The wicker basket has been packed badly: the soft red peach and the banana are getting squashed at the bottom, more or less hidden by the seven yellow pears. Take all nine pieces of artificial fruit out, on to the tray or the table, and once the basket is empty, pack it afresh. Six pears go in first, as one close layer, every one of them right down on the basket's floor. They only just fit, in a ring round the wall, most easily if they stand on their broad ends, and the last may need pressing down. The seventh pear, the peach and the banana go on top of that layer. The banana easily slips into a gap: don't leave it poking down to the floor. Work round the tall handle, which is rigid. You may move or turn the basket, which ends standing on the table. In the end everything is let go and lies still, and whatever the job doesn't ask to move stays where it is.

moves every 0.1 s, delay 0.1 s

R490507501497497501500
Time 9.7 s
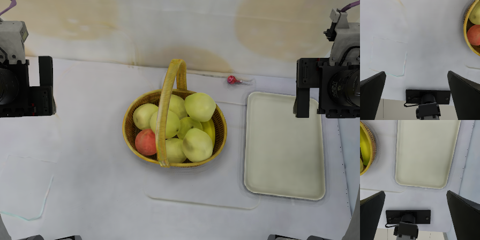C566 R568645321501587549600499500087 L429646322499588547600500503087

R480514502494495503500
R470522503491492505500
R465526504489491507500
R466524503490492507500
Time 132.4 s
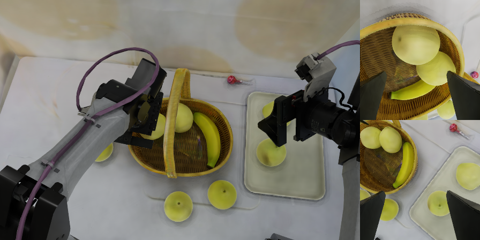C566 R551661325449558563585520550086 L484696334496596529521472594085

L500498499
L500498499
L500498499
L500498499
L500498499
L500506502
L499515504500501500500
L499523506
L498528506
L498526504497502502500
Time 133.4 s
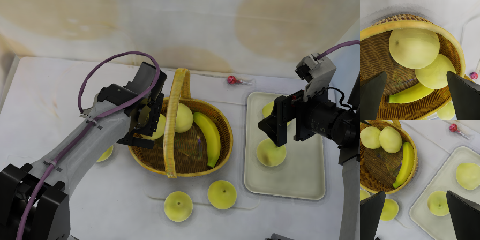C566 R551661325449558563585520550086 L485702335497595531521470593085

L497525504496502502500
L497521506498502501500
L497520505
L496519503497501501500
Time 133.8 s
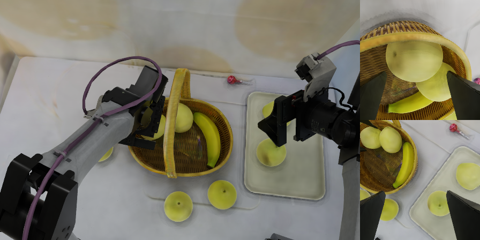C566 R551661325449558563585520550086 L485706336497595531522470593085

L496517503497501501500
L496516504
L497516503
L497516503
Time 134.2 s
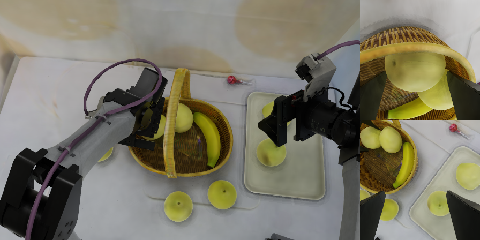C566 R551661325449558563585520550086 L485709337496595531522471593085

L497515503
L497512502
L497510501
L497510501498501501470
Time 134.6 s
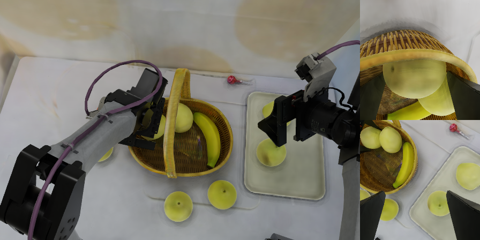C566 R551661325449558563585520550086 L485710338496595531522471593085

L497510501498501501470
L497509501498501501481
L497509501497501501483
L497509501497501501483
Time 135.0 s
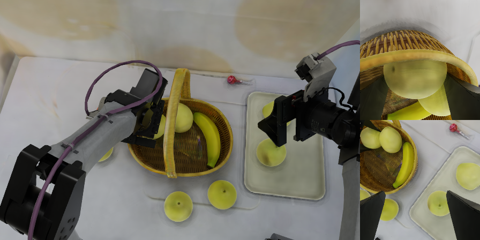C566 R551661325449558563585520550086 L485711338496595531522471593073

L497509501498501501483
L497508501
L497508501
L497508501
L497509501
L497508501
L497508501
L497508501
L497508501
L497508501
L497508501
L497507501
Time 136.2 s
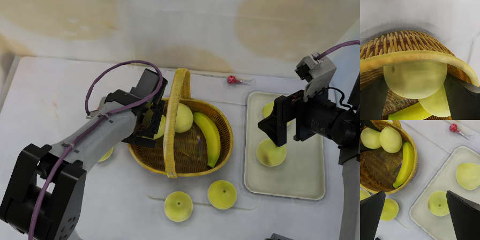C566 R551661325449558563585520550086 L485711338496595530523471593073

L497506500
L497506500
L497506500
L496500496497497497490
L496494491497494494490
L497482483496492490490
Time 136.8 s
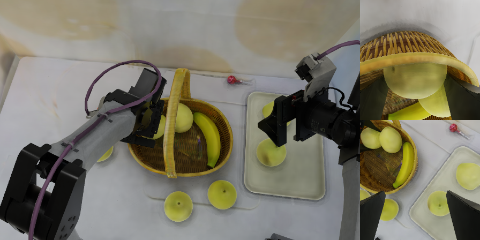C566 R551661325449558563585520550086 L485711338498596529522472593073

L498470476496490488490
L501453473496491486490
L507439476499493484490
L507431484501499485490
